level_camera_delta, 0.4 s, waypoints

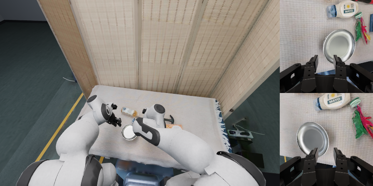R -6 898 403, -33 94 6, 92 34 -18, 34. L -187 898 435, 33 94 -6, 92 -34 -17, 34. Camera 1091, -1 76 64, 100 1 0

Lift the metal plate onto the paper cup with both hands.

done
